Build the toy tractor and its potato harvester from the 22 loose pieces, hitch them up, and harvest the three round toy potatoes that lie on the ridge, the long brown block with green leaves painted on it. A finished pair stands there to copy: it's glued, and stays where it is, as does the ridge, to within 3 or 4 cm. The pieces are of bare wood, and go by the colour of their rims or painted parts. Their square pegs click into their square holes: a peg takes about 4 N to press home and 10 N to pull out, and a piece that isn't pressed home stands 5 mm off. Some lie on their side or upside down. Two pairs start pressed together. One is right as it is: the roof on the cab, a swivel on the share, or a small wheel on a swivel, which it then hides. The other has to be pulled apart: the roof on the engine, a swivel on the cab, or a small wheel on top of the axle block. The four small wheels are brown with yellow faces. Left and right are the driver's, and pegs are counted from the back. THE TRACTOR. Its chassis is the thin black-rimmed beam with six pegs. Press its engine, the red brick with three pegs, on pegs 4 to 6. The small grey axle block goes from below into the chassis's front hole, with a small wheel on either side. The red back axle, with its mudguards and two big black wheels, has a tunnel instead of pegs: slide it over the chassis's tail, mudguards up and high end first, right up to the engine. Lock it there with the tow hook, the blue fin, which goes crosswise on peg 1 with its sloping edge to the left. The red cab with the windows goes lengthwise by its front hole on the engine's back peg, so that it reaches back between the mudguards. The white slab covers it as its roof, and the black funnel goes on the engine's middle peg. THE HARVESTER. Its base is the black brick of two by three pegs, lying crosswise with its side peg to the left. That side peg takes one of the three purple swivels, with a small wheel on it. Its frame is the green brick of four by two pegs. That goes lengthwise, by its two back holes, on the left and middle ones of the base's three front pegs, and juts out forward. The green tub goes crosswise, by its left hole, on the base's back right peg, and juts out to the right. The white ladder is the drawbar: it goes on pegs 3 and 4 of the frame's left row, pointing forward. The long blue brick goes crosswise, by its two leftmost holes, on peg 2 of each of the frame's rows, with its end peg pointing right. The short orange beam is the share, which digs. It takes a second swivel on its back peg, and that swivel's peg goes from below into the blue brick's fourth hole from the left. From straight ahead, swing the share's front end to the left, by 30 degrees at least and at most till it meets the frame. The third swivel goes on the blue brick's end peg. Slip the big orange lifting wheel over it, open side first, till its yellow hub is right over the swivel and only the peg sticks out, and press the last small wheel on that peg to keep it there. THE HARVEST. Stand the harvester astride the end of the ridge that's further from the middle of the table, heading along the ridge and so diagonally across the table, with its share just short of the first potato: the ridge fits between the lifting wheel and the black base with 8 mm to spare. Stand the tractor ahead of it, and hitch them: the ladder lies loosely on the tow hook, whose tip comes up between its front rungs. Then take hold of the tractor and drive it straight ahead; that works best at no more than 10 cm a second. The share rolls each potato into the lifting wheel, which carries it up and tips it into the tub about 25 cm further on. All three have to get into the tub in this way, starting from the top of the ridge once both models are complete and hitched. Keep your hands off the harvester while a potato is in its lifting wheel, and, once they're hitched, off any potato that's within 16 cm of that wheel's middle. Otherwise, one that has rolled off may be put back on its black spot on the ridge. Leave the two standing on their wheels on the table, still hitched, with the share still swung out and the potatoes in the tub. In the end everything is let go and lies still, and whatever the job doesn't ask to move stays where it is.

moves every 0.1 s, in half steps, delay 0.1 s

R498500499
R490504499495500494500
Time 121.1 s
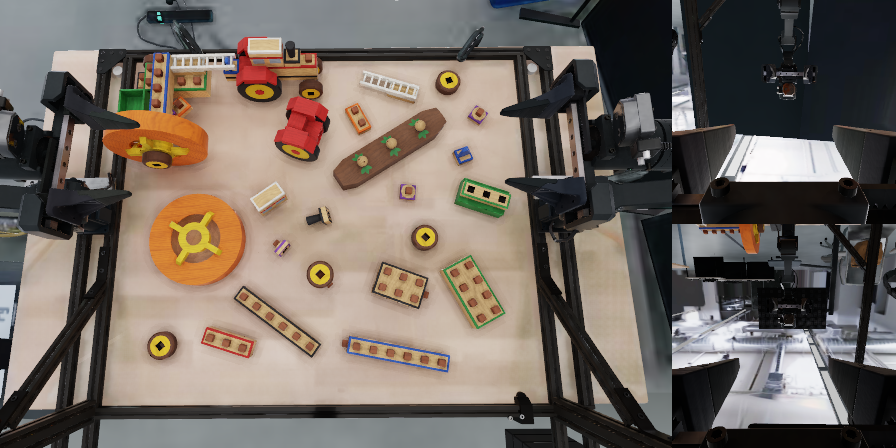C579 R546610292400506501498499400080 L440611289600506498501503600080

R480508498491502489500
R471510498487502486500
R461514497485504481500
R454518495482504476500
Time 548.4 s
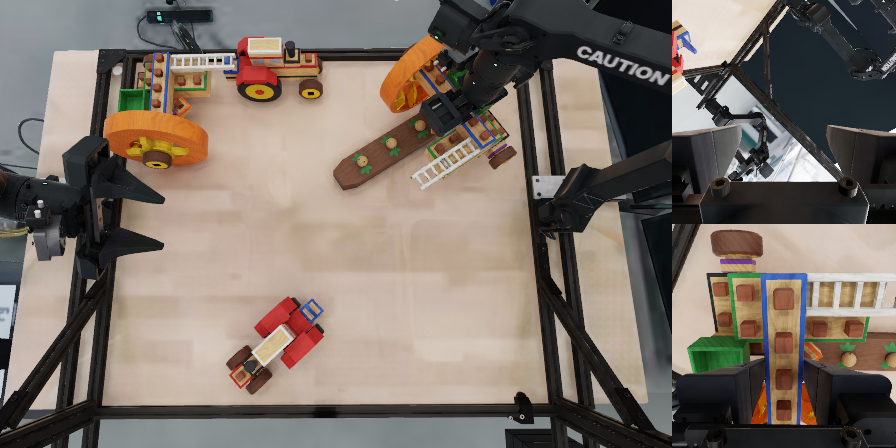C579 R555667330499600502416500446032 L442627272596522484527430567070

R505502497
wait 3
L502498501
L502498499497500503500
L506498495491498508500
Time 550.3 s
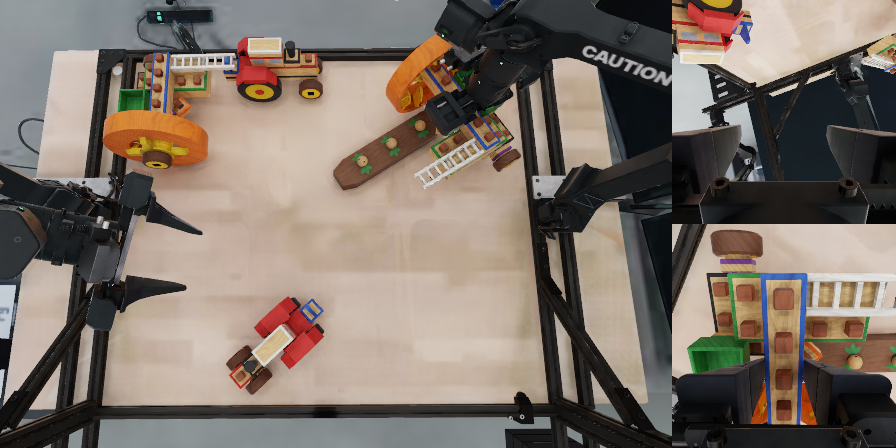C579 R556668330500600501415500448032 L453630260582556487530477593070

L527518458477472529500
L529520458478470527500
L527524458478470525500
L526528455481468523500
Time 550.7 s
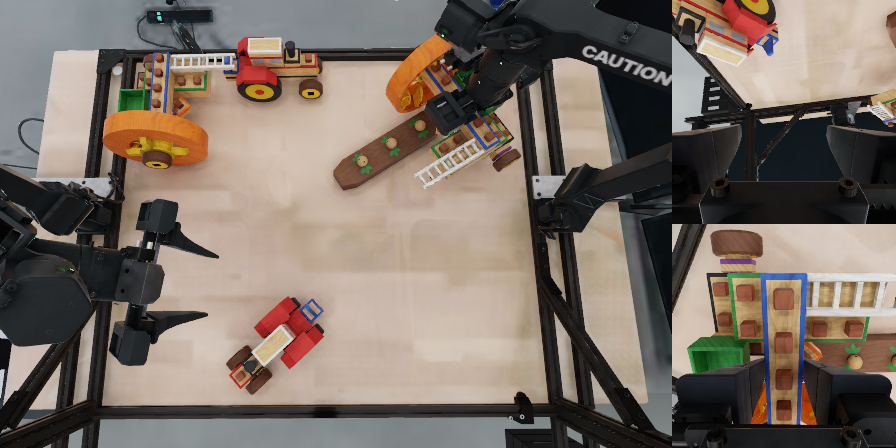C579 R556668330500600501415500448032 L458634252572569494513496599070

L522532452484466525500
L522536454487464523500
L519538456488464519500
L517540457491464516500
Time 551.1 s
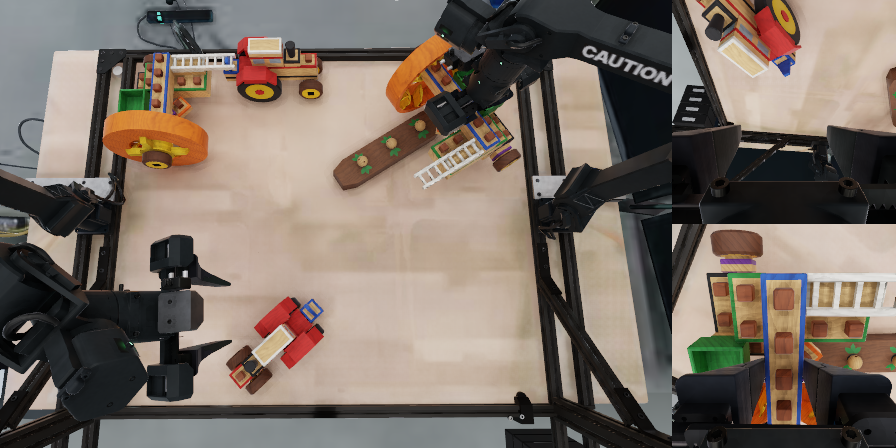C579 R556668330500600501415500448032 L462640243560580502489506599070

L514540458492464514500
L512542460494466513500
L509542461495466511500
L507542462497468510500
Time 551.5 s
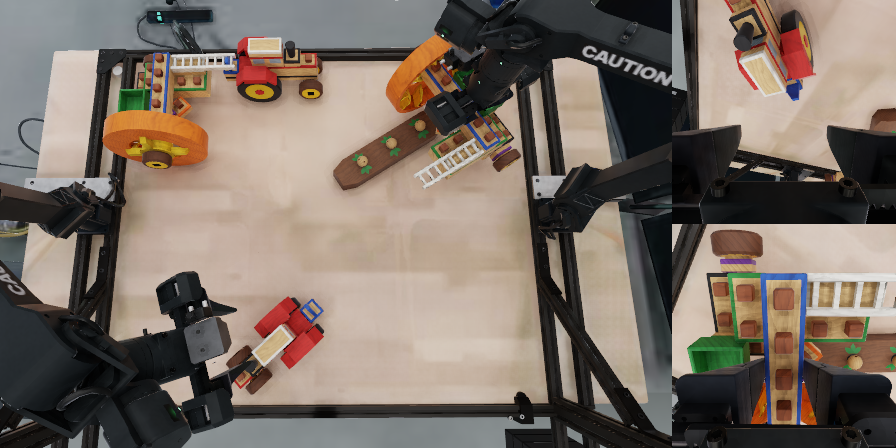C579 R556668330500600501415500448032 L465648235551585513464507593070

L506540466498470506500
L503538470499472504500
L502538473501474504500
L502534478501476502500
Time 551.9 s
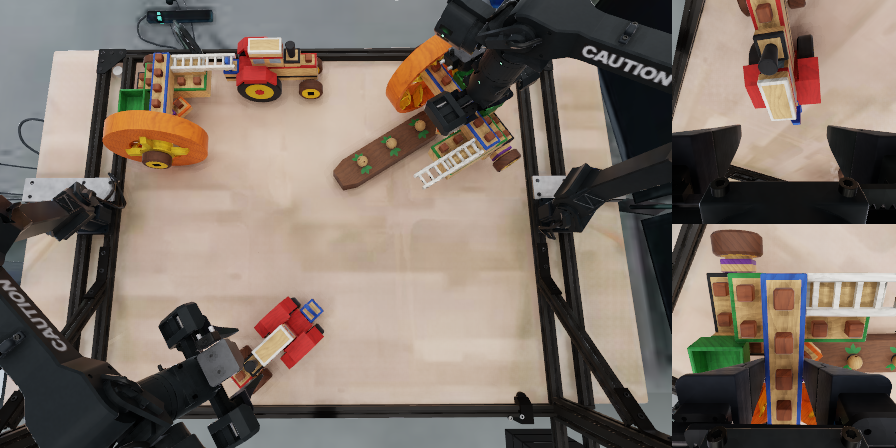C579 R556668330500600501415500448032 L465656228544587522445506584070

L501532482501480502500
L501526484502484501500
L500520487500486500500
L498514491500490500500
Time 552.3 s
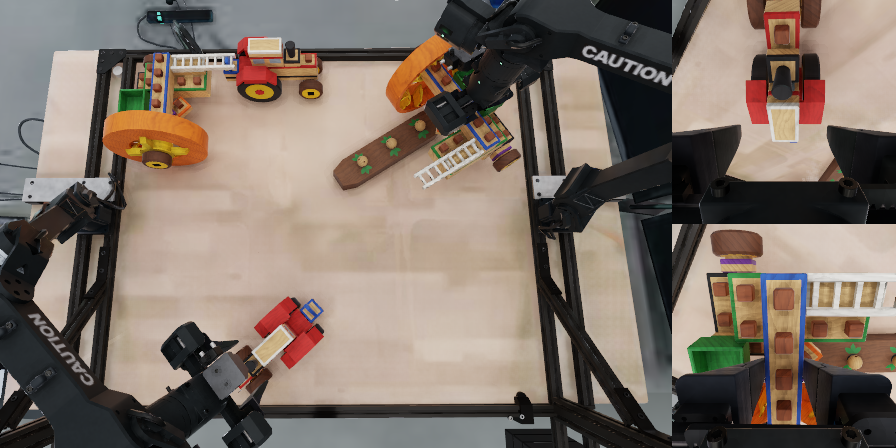C579 R556668330500600501415500448032 L465662225540587529435504576070

L499508496
hold
hold
hold
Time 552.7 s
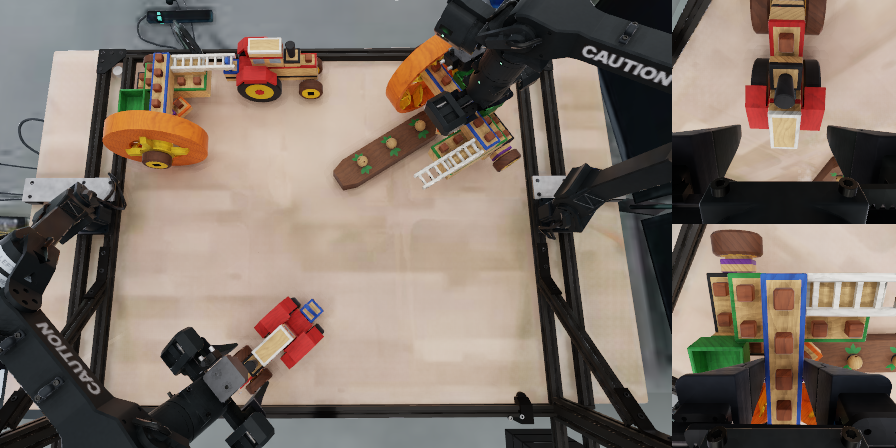C579 R556668330500600501415500448032 L465663224538587531432504574070

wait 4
L505510504503500503485
L508520509505500504485
L510522509505500504490
L507516506
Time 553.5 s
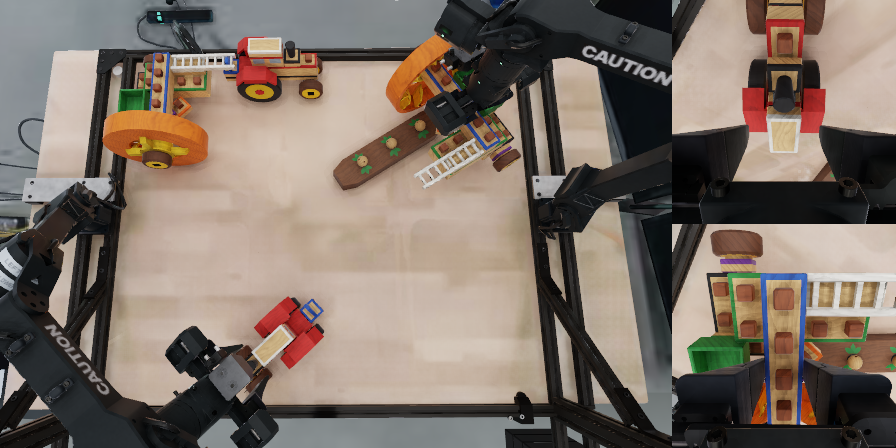C579 R556668330500600501415500448032 L466666225537587533432501573057

L507514506
L505514506
L507516506
L507512504
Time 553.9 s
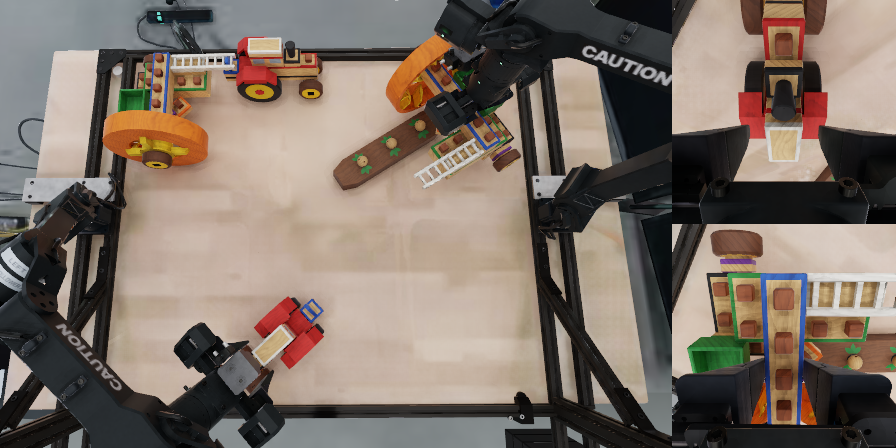C579 R556668330500600501415500448032 L467669226536587533432500574056

L505510506
L505510506
L505508506
L503508503
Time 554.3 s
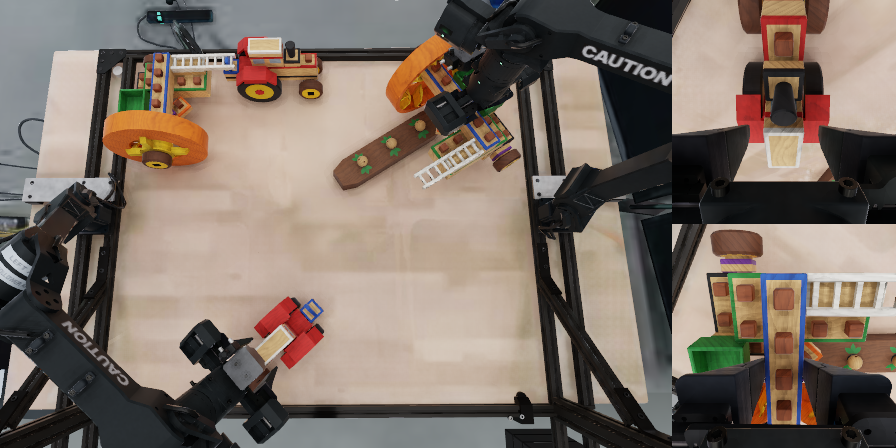C579 R556668330500600501415500448032 L468671227536587533432500574056

L503508503
L503508503
L503506503
L503506503
